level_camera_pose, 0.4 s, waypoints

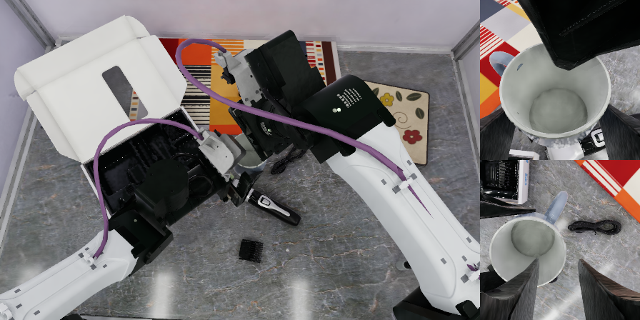R 40 533 240, -33 86 40, 77 0 63, 36. L 11 586 219, 75 19 63, 64 0 -77, 71. Camera 757, 0 94 35, 100 0 0
R510633310467586540577500563036 L503646305575519563564500423071

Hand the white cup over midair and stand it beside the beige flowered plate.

R509642312468586540578500563036 L503647305575520563564499423030
